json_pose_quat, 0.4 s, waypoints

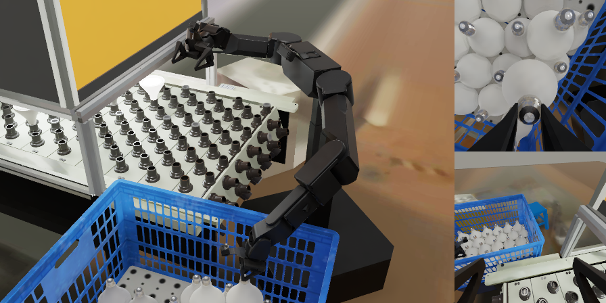R 483 2 478, 78 53 -33, 56 -83 0, 98. L 476 544 -4, 30 -6 -95, -28 -96 -2, 24. Camera 880 1477 1156, -29 -77 -56, -94 35 0
{"right": {"position": [0.483, 0.002, 0.478], "rotation": [0.170, -0.780, -0.236, -0.553], "gripper": 0.098}, "left": {"position": [0.476, 0.544, -0.004], "rotation": [0.011, 0.978, -0.140, 0.153], "gripper": 0.024}}

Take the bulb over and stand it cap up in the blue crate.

{"right": {"position": [0.482, 0.001, 0.479], "rotation": [0.171, -0.781, -0.236, -0.553], "gripper": 0.100}, "left": {"position": [0.479, 0.539, -0.014], "rotation": [0.012, 0.978, -0.141, 0.152], "gripper": 0.018}}
